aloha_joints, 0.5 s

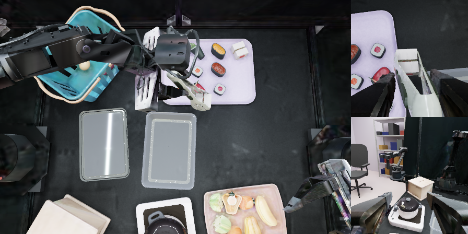R joints 21 -56 70 1 -14 0, -108 -197 300, -37 93 0, 93 37 3, 55. L joints 26 2 10 -37 41 53, 152 -10 244, -7 -73 -68, -100 9 1, 28. Camera -4 -1 707, 18 1 -98, 1 -100 -1
[0.463, 0.044, 0.168, -0.641, 0.714, 0.932, 0.51, 0.373, -0.976, 1.218, 0.016, -0.246, -0.005, 1.00]

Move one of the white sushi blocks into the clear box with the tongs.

[0.324, -0.222, 0.480, -0.489, 0.563, 0.665, 0.00, 0.373, -0.976, 1.218, 0.016, -0.246, -0.005, 1.00]
